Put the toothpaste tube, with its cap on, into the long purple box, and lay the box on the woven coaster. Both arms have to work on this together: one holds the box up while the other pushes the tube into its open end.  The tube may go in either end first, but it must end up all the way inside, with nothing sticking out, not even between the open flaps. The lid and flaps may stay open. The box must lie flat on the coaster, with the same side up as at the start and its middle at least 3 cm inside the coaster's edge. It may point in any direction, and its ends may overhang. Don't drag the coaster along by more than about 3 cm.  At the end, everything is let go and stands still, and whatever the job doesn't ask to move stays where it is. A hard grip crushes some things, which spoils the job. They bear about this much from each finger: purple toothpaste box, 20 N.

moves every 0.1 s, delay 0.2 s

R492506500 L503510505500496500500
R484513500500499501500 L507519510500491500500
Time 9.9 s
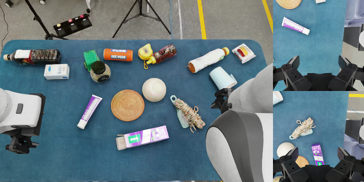C569 R563635276500600502500502400085e562553156 L434639274500600499502499400085e437552156

R472522499500498503500 L511532516500485500500
R463530499499498504500 L515544519499481500500
R466531498499499503500 L514543517498483499500
R465534499498500503500 L514545517497482499500
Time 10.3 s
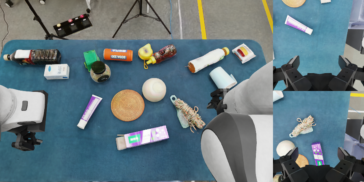C569 R560636276498600503503503400085e562553156 L435642277499600501510501401085e438551159

R464535499498501504500 L513544518497480498500
R469531499498501504500 L510537515498483498500
R467533499498500504500 L510538514498482499500
R465534499498500504500 L510539514499480499500
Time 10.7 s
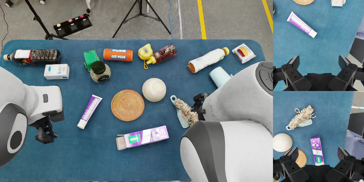C569 R550644276495600502505502400085e563552158 L439653282499600501527501404085e439547169

R469530499499501504500 L510533512499483499500
R467533498498500504500 L510535511499482498500
R466535498498500504500 L510536511499480498500
R471531498498500504500 L508531510499482498500
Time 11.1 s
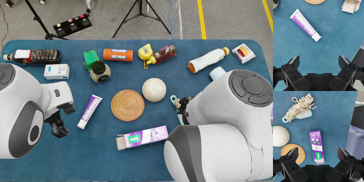C569 R541651276492600501508502400085e564550163 L442662286498600501542501409085e440545179

R469534498498500504500 L508532509498482499500
R467537498498500504500 L508533509498480498500
R471533498498500504500 L507528509499483499500
R469536497498499504500 L507529510499482498500
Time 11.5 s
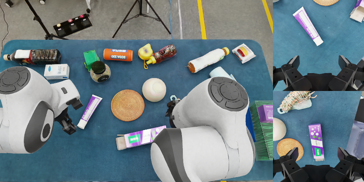C569 R533659276488599501510502400085e564548169 L444670289499600500557501418085e440545188

R468538498497498505500 L507529510499480499500
R473533498498498505500 L506525509499483499500
R473537498498497505500 L505526509498482499500
R473539498498496506500 L504526509498481499500
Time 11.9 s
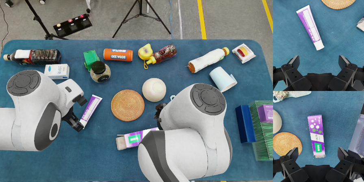C569 R524667276483599499511501401085e563546178 L446677291499600501571501430085e441545196

R477535498498496505500 L503523508499483500500
R480535498498496505500 L502522507499485500500
R484533499498497506500 L501520506499487500500
R486529501498497506500 L499517505499488501500
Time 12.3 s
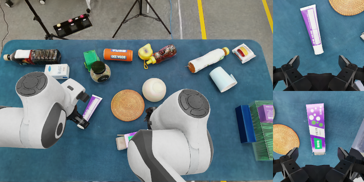C569 R516675275478598498514501401085e561545188 L447683293500600500582500443085e440545202

R489526502498497505500 L499515505499490501500
R490522503498497504500 L499513504499491501500
R492516504499498503500 L499511504499494501500
R494514504499498503500 L499510503499495501500
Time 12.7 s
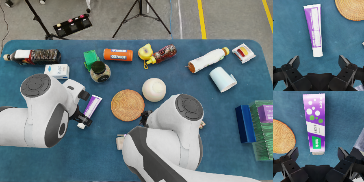C569 R512682274473596496517500401085e558545196 L448686293501600500588499453085e440546206

R495514504499498503500 L498510503499496501500
R496514503499498503500 L498510503499495501500
R497515503499498503500 L498510503499495501500
R497516503499498503500 L499510503499495501500
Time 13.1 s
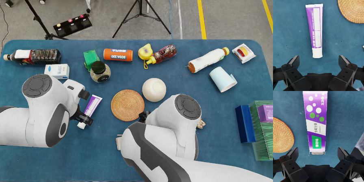C569 R510685274470595494519500402085e557545200 L448687293501600500591499458085e439546208

R497515504 L499510503499496501500
R498512504 L499509503
R498509504 L499508503
R498507503 L499507503
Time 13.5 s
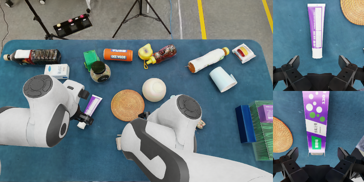C569 R510688274468594493521500402085e556545203 L448688293501600500592499462085e439546209

R498506503 L498506503
R499506503 L499505502
R500506502 L499504502
R500505502 L500503501
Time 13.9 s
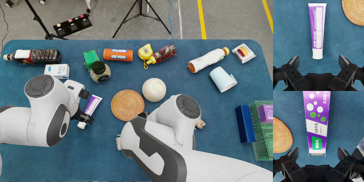C569 R510689275468594493521500402085e555546205 L447689294500600500593500462085e439547210

R500503501
hold
hold
L500498499
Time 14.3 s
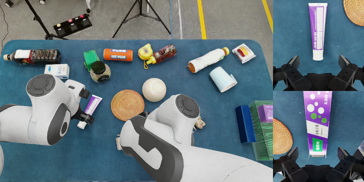C569 R510690275468594492521499402085e554546206 L447691294500600499593499463085e439547212

L500498499
L500498499
L499498499
L499498499
L499498499
L499498499
L499498499
L499498499
L499498499
L499498499
L499498499
L500498499
L500499498
L500500498
L500501497
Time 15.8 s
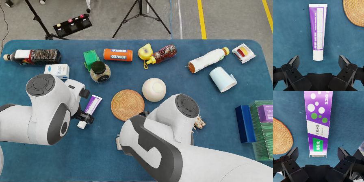C569 R510690275468594492521499402085e554546207 L447690295500600499593500463085e439547212

L500501497
L500501497
L500501497
R501500498 L500500498
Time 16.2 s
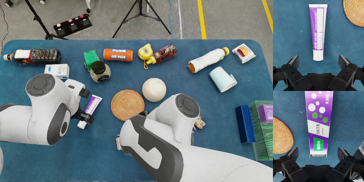C569 R509690276467594493521500402085e554546206 L447690295500600500593500463085e439547211

R501500498
hold
hold
hold
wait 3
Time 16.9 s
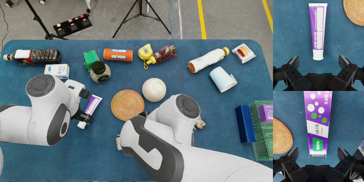C569 R510690275467594493521500402085e554546206 L447690294500600499593500463085e439547211

R494509499 L498509495500500500478
R489518497 L495518492500500500478
R488529497 L495527492501500500480
R490537498 L495533495501500500494
R493542501500499497500 L497535499
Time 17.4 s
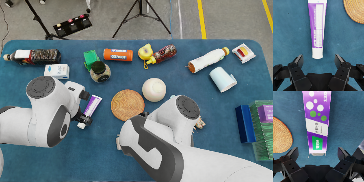C569 R508690274466594493520500402085e554546207 L447692292500600499593500462066e439547212

R495537504500499497500 L499532503
R495533507 L500529506
R494528510 L500526507
R494525510 L501524508
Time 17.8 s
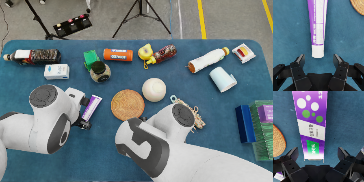C569 R507698272466594493521500402085e549548212 L446698289499600499593501462063e438548215

R494523510 L501522509
R494521509 L502520509
R494521509 L502519510
R495521509 L503520510
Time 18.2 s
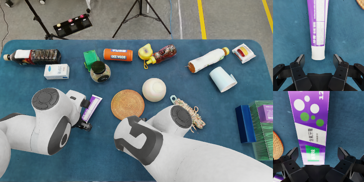C569 R507702272466594493521500402085e547549216 L445702289499600499593501462063e437550220

R495521509 L503519510
R496519509 L504517510
R496516509 L504515511
R496514509 L504513511
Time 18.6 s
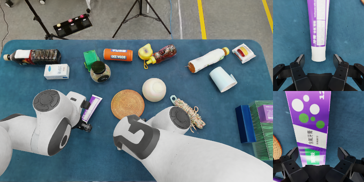C569 R507704272466594493521500402085e545550219 L445704289499600499593501462063e436550222

R495512509 L503511512
R496512509 L503511512
R496512509 L503511512
R497512507 L503511509
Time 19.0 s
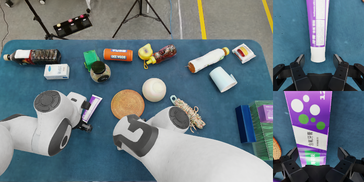C569 R507705272467594493521500402085e544551220 L445705289499600499593501462063e436551223

R498511505 L503510506
R500508502 L502507502
R501503501 L501503501
hold
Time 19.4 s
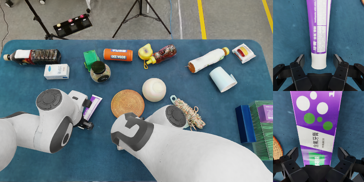C569 R506708274467594493521500402085e543553223 L446708291500600499593500463063e435553227

R500496499 L499496499
R500495499 L499495499
R500495499 L499495498
R500495499 L499495498
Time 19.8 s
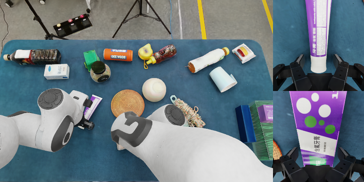C569 R506709274468594493521500402085e542554225 L446709292500600499593499463063e435554229

R500495499 L499495498
R500495499 L499496498
R500496498 L499496498
R501497497 L499497497
R502498496 L499498496
R502500495 L499499495
R502500495 L499500495
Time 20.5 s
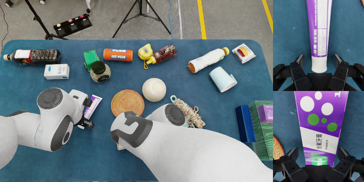C569 R505708275467594493521501402085e542553224 L446708293500600500593500463063e435553228

R501500497 L500500497
L500500498
hold
hold
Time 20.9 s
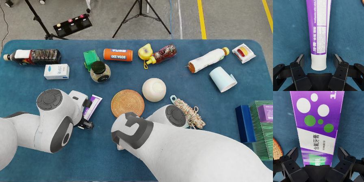C569 R506708274468594493521500402085e543553224 L446708291500600500593500463063e435553227

hold
R499500500500500500469 L500500500500500500460
R499500499500500500469 L500500501500500500460
R499500499500500500469 L500500501500500500460
R499500500500500500483 L500500501500500500460
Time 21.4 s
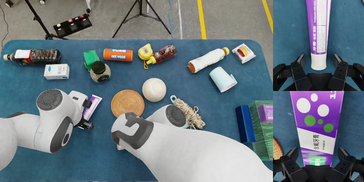C569 R506708274468594493521500402078e543553224 L446708291500600499593500463053e435553227

L500500501500500500468
L500500501500500500470
L500500501500500500470
L500500501500500500470
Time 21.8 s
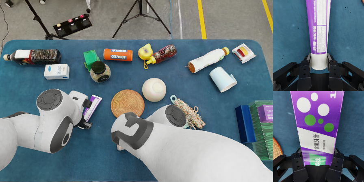C569 R506708274468594493521500402054e543553224 L446708291500600499593500463030e436553227

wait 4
R500494501 L500486500
R500486501 L500472500
R501475504499500501500 L499454497497507497490
R502466505499500503500 L498439495494513495490
R504462511498500506500 L496440493492519493490
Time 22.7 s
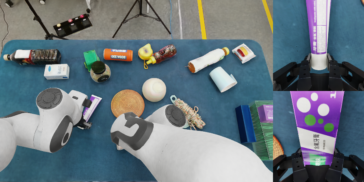C569 R505707275467594494521501402054e544552222 L446705291499600498593500463030e436551224

R506461515498501508500 L495446493492522492490
R509466522497501509500 L498459493491523491490
R510471527497501509500 L500471493490523490490
R510479533497500507500 L502480495489523489490
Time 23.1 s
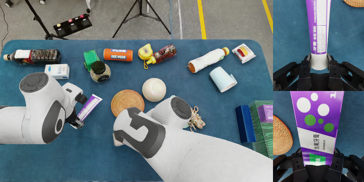C569 R504697278461592493520501402054e548549216 L444688288502599488585492447030e438546209

R508486536498499506500 L502486498489521489490
R506492532498498504500 L502491501492516490490
R506498528498498502500 L503492502492517490490
R506503526499497500500 L503493501491519489490
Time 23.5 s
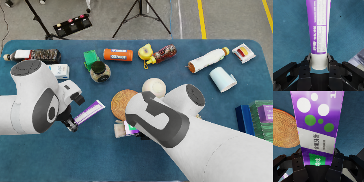C569 R505689285453588492517501402054e552548214 L443681284503597476570480432030e439546205

R506508521499497499500 L504496502492515491490
R506510516498497499500 L503497503491516490490
R506511512498497498500 L503499503490517490490
R507511510498497498500 L502502505492515491490
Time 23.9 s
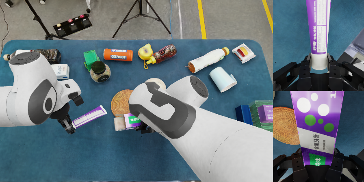C569 R505686290451587493517502402054e553548215 L443677281504594467557471423030e439546205

R507510509498498498500 L502502506491517491490
R507509509 L502502505490519491490
R506508509 L501503505491517493490
R504506507 L505505507492515494490
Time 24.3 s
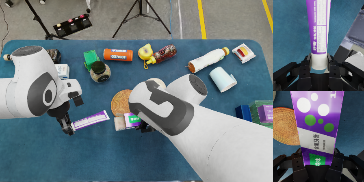C569 R506687291451587492519501402054e552549217 L444674280505591459544461419030e438546208

R501504504 L508506508493513494490
L509507507495511495490
R498498498 L508507508496508495490
R498497497 L505507508498506496490
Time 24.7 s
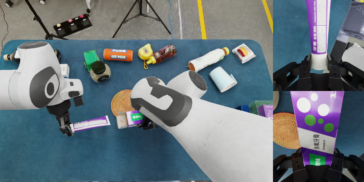C569 R507689293452587490519499402054e552550220 L445673279503588452533454418030e438547211

R499496497 L503507508498505497490
R499496497 L502507507499504497490
R499496497 L503507507499504497490
R499496497 L503506507499503497490
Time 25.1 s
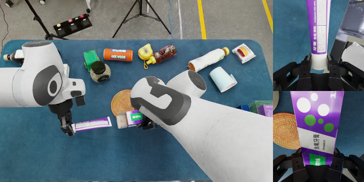C569 R507690293452587490519499402054e551550221 L446674279502587450530452417030e437547213

R499496497 L502505505
R499497497 L501503504
R500497497
R500499497
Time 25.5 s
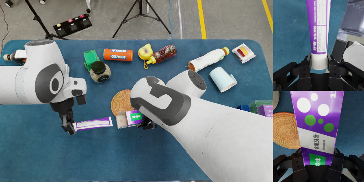C569 R507689293452587490519499402054e551550220 L446675281503586449526450417030e437548216

R501500497 L499498499
R502501497 L499498498
R501501498 L499498498
L499498498
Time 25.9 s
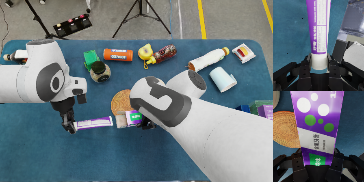C569 R506688293452587490519499402054e552550220 L447676281503586449525450417030e437549217

L499498498
L499498498
L499498498
L499498498
L499498498
L500498498
L500499497
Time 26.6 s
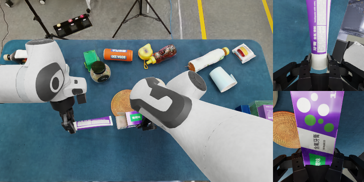C569 R507689292452587490519499402054e552550219 L446676281503586449526450417030e437549217

L500500497
L500501497
L500501498
hold
